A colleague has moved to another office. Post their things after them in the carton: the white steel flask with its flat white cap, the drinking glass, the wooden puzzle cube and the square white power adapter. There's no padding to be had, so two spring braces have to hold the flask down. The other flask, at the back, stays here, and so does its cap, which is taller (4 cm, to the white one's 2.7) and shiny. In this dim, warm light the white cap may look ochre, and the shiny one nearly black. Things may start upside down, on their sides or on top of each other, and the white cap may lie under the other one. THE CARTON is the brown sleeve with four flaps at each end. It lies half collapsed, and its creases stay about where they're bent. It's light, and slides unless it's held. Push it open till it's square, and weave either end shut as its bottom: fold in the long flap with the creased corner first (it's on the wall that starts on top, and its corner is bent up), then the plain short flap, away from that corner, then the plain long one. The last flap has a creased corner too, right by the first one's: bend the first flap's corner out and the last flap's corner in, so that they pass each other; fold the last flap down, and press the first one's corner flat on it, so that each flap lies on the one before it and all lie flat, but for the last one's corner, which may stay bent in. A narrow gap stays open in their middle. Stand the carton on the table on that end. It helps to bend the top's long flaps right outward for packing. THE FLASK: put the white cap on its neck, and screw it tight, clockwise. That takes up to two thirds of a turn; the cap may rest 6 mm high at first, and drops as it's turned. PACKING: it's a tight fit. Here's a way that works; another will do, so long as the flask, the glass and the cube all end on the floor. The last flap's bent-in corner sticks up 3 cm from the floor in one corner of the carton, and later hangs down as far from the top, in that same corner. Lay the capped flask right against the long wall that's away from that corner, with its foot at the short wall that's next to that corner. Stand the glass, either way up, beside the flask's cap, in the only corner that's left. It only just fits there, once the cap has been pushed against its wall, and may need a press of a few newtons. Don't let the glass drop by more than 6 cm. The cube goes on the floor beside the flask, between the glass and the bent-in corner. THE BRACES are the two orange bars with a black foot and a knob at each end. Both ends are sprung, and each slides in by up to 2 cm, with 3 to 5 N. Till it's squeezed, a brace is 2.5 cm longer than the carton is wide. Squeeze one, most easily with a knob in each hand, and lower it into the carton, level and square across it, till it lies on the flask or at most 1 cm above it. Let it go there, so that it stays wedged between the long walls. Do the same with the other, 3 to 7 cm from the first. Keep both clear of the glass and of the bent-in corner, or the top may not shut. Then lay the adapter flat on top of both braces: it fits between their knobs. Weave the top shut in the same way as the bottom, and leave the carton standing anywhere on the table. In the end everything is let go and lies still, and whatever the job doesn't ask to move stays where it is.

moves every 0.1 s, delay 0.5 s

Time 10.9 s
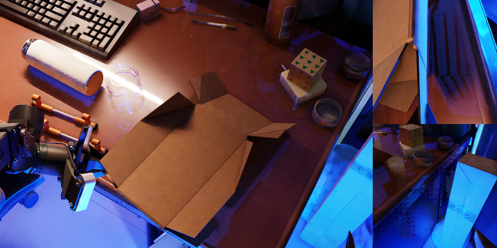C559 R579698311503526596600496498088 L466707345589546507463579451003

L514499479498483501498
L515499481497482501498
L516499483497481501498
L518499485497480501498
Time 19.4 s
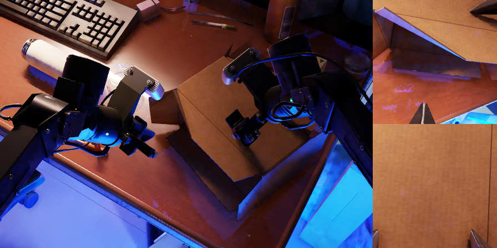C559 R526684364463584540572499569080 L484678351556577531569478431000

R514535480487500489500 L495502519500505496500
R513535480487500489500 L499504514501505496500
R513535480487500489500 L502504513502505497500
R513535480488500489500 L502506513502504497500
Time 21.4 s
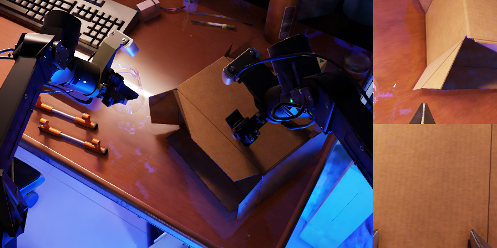C559 R526684364463584540572499569080 L475689378567572517558464427000

R514535480487500489500 L502494502503501499500
R514535479487500489500 L502495502503501499500
R514535479487500489500 L502494502503502499500
R514535480488500489500 L502494502503502499500
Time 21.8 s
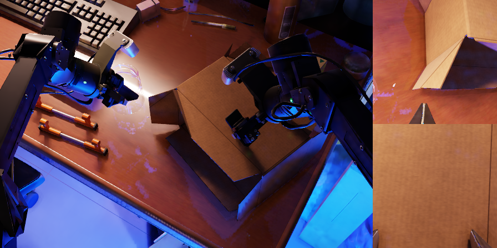C559 R526684364463584540572499569080 L475690378567572517558463427000

R513535480488500489500 L502494502503501499500
R513534480488500489500 L501496501503501499500
R514535480487500489500 L502496501503501499500
R514535480487500489500 L502493502504502498500
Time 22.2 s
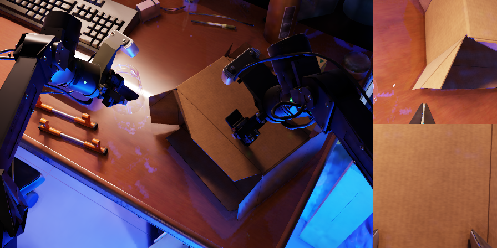C559 R526684364463584540572499569080 L475690378567572517558463427000

R514535479487500489500 L502491503504502498500
R514535480487500489500 L502491502504501498500
R513535480487500489500 L502491502503501498500
R514535480487500489500 L501492502503501499500
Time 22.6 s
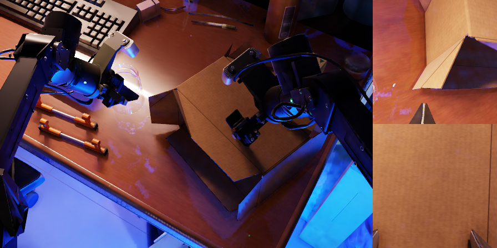C559 R526684364463584540572499569080 L475690378567572517558463427000

R514535480487500489500 L502491502504502499500
R514535480487500489500 L501494501503502499500
R514535480487500489500 L501494501503501499500
R514535479488500489500 L501494501503501499500
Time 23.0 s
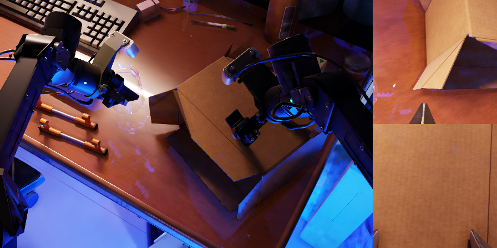C559 R526684364463584540572499569080 L475690378567572517558463427000

R514535479488500489500 L502494501503501499500
R513534480488500489500 L502492502503501499500
R514535480487500489500 L501492502503501499500
R514535480487500489500 L501492502503501499500
R514535480487500489500 L502494501503501499500
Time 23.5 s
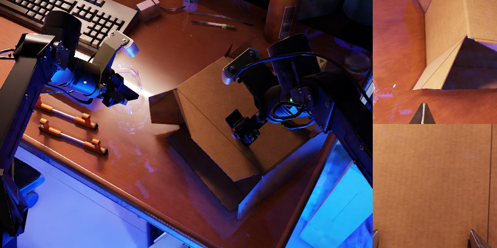C559 R526684364463584540572499569080 L475690378567572517558463427000

R514535479487500489500 L502494502503501499500
R514535479487500489500 L501494502503502499500
R514535480487500489500 L502492502504502499500
R514535480487500489500 L502494501503501499500
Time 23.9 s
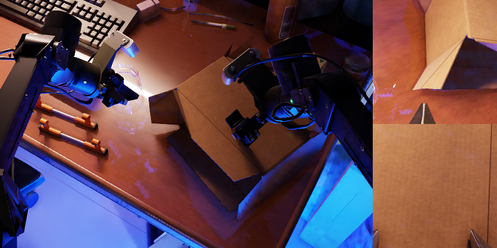C559 R526684364463584540572499569080 L475690378567572517558464427000

R514535480487500489500 L501496501503501499500
R514535479487500489500 L501494502503501499500
R514535479487500489500 L502491503504501499500
R514535480487500489500 L502491502504501499500
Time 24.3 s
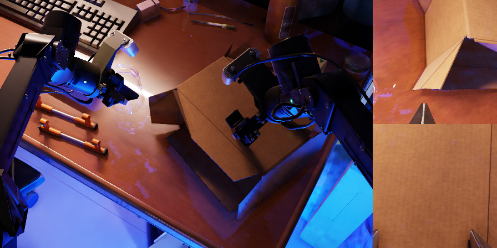C559 R526684364463584540572499569080 L475690378567572517558464427000

R514535480487500489500 L501492502503501499500
R514535479487500489500 L501492502504501499500
R514535480487500489500 L502492503500498493500
R514535480487500489500 L503492505495495488500
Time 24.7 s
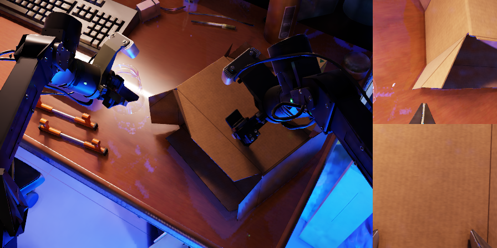C559 R526684364463584540572499569080 L475690378567572517558463427000

R514535479487500489500 L503490506493493484500
R514535479487500489500 L503492506492492483500
R513535480487500489500 L503494504491493482500
R514535480487500489500 L502493504491494482500
R514535480487500489500 L505493506491495482500
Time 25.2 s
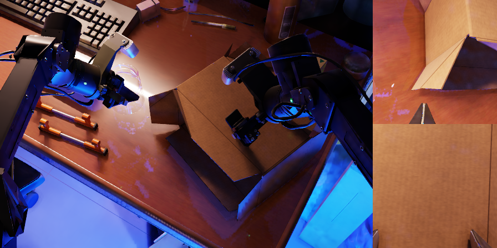C559 R526684364463584540572499569080 L475690378569570517558460429000

R514535479487500489500 L508495507490495483500
R514535479487500489500 L512496504493496486500
R514535480488500489500 L514496501495497488500
R514535480488500489500 L512494496500499492500
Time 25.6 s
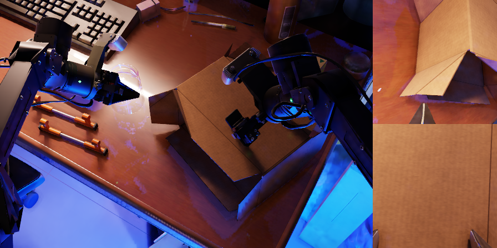C559 R526684364463584540572499569080 L476690379579559516556440443000

R514535480488500489500 L510489491503501495500
R514535480487500489500 L508489488505502497500
R514534480487500489500 L508492488505502498500
R514535479487500489500 L509495490505502498500
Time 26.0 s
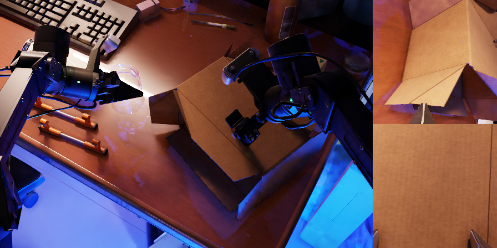C559 R526684364463584540572499569080 L477692381587548515549423458000

R514535479487500489500 L511497491505502498500
R514535480487500489500 L514500494505502498500
R514535480487500489500 L516501496505502499500
R514535479487500489500 L516501501505501499500
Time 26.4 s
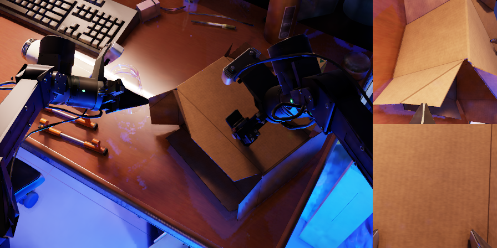C559 R526684364463584540572499569080 L480693377588545515547421461000

R514535479487500489500 L513501504505501499500
R514535480487500489500 L508498504505501499500
R514535480487500489500 L504498503504501500500
R514535479487500489500 L504483497503500500500
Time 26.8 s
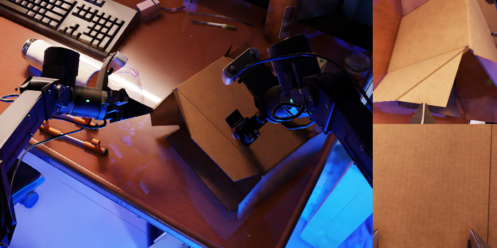C559 R526684364463584540572499569080 L483695373589544514546420461000

R514535479487500489500 L506468491503500500500
R514535480487500489500 L509455485503501499500
R514535480487500489500 L510450482504501499500
R514535479487500489500 L510460487
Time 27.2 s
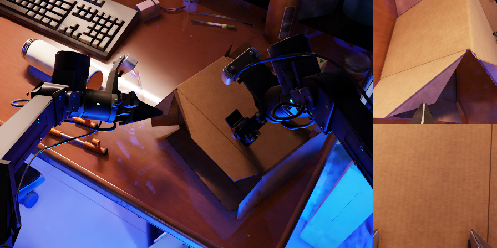C559 R526684364463584540572499569080 L487696373589543515545421460000

R514535479487500489500 L510468493
R514535480487500489500 L515480501
R514535480487500489500 L519485505
R514535479487500489500 L521492507503500499500
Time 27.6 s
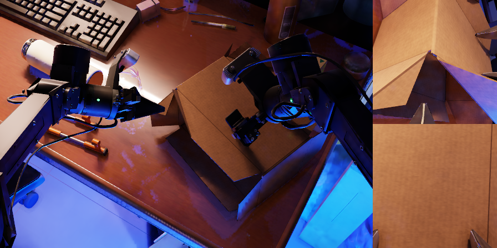C559 R526684364463584540572499569080 L489687369589543515546421460000

R514535480487500489500 L522499507503501499500
R514535480487500489500 L515499506503501499500
R514535479487500489500 L508496504504501500500
R514535479488500489500 L507488490511499502500
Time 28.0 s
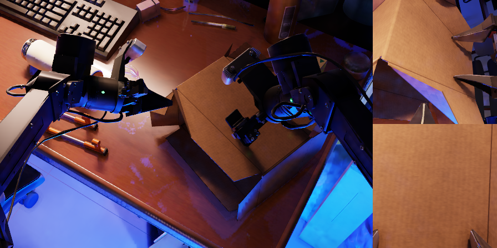C559 R526684364463584540572500569080 L493677367589544515546421460000

R514535480488500489500 L511482477518499504500
R514534480487500489500 L516479472523499506500
R514535480487500489500 L517480476525499506500
R514535480487500489500 L517491478525499506500
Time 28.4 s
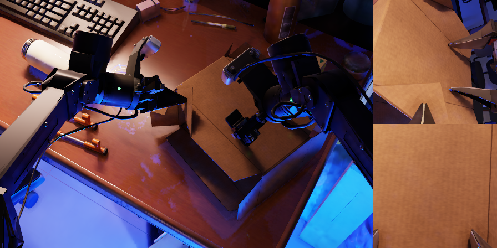C559 R526684364463584540572500569080 L499678368589544514546420460000

R514535480487500489500 L518496478525499506500
R514535480487500489500 L518500478523500504500
R514535480487500489500 L518501479521500502500
R514535480487500489500 L508509487515500500500
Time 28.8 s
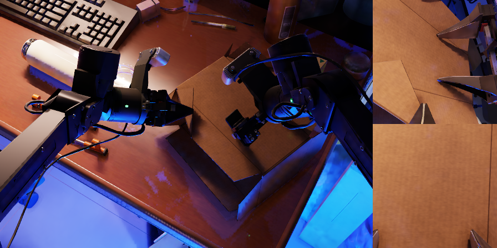C559 R526684364463584540572499569080 L503675359586546523551430450000

R514535479488500489500 L498515495510499499500
R514535480488500489500 L496520502506500499500
R513534480488500489500 L500521505505500499500
R514535480487500489500 L507521510505500499500
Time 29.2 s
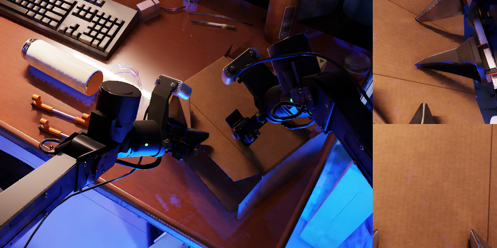C559 R526684364463584540572500569080 L510678348582547533556448436000

R514535480487500489500 L511521514504500500500
R514535480487500489500 L517514518504500500500
R514535479487500489500 L521508521504499499500
R514535479487500489500 L514500516505499499500
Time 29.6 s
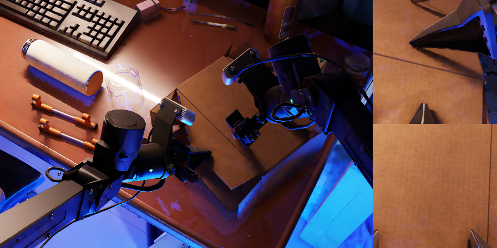C559 R526684364463584540572499569080 L510686345582544536556452432000

R514535480487500489500 L506495509505500499500
R514535480487500489500 L501492490505501497500
R514535479487500489500 L499493475505501494500
R514535479487500489500 L498493465505502493500
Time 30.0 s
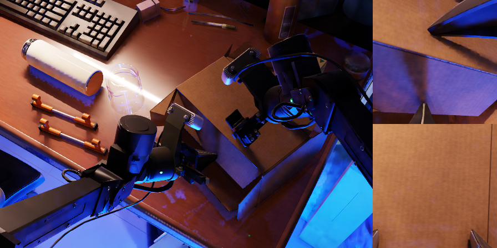C559 R526684364463584540572499569080 L514696349582545536556453432000

R514535479487500489500 L500489466506501493500
R514535480487500489500 L501488467507501493500
R514535480487500489500 L501489466507500493500
R514535479487500489500 L504491467507499494500
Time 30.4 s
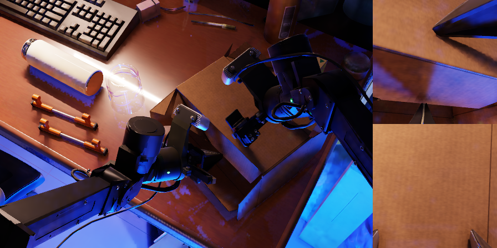C559 R526684364463584540572499569080 L516698347582545536556452432000

R514535479487500489500 L507490467508499495500
R514535480487500489500 L507490473508499496500
R514535480487500489500 L512491480508498496500
R514535479487500489500 L517493484507498496500
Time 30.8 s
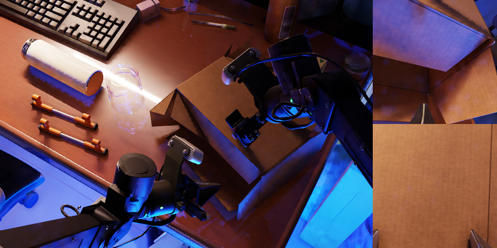C559 R526684364463584540572499569080 L514699332585540535552450431000

R514535479487500489500 L524495493506498495500
R514535480487500489500 L528498501505498495500
R514535480487500489500 L528498513505498494500
R514535479487500489500 L527496521504499493500
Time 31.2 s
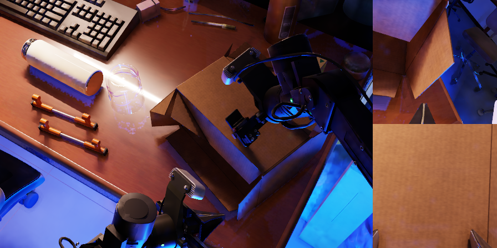C559 R526684364463584540572500569080 L516699319586536536550451429000

R514535479487500489500 L507493525504499494500
R514535480487500489500 L489491525504499496500
R514535480487500489500 L481490526504500497500
R514535479487500489500 L481490527504501498500
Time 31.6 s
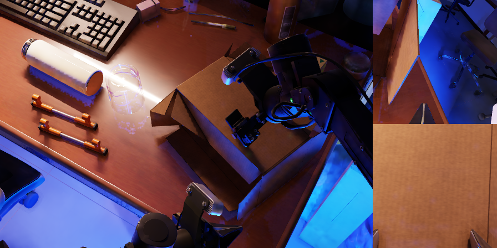C559 R526684364463584540572500569080 L525702315586533538550452428000

R514535479488500489500 L488490530504501498500
R514535480488500489500 L495492532504501499500
R514535480487500489500 L506493531504501499500
R514535479487500489500 L512493531504500499500
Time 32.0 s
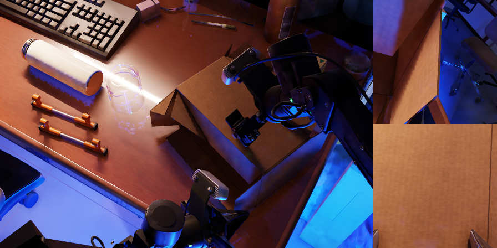C559 R526684364463584540572500569080 L526703324587530540550450429000

R514535479487500489500 L510493520504500499500
R514535480487500489500 L503493510504499500500
R514535479487500489500 L485496504507498504500
R514535479487500489500 L470499503510496508500
